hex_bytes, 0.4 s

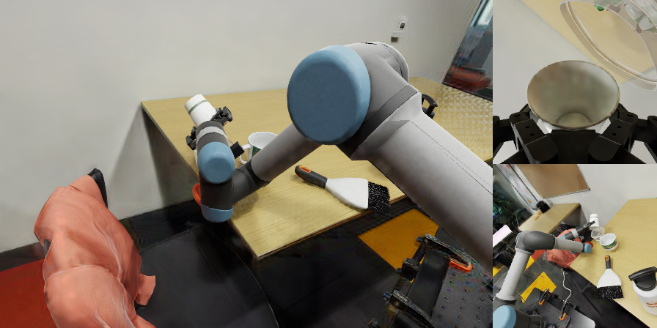R -63 382 803, -17 13 98, -71 67 -21, 79. Camera 530, 7 54 84, 99 -13 0

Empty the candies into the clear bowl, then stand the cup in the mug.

78B7967EE7FC8065F9121
